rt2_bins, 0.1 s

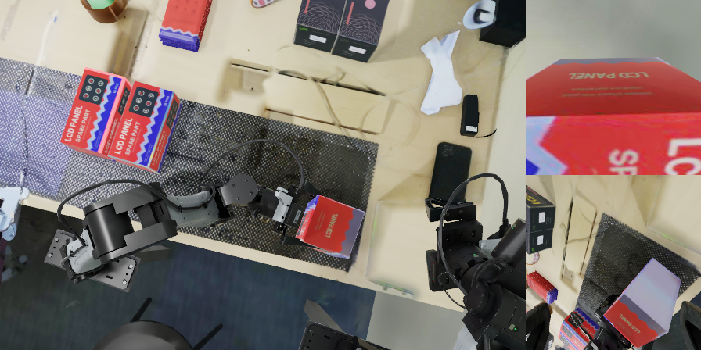R 286 -310 303, 44 25 -86, -75 -42 -51, 98. L 245 -149 139, -4 -100 2, -100 4 -1, 90. Camera 171 -45 1035, 14 5 -99, 33 -94 0

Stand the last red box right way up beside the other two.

0 128 128 128 128 128 128 0 128 128 128 128 128 128 50
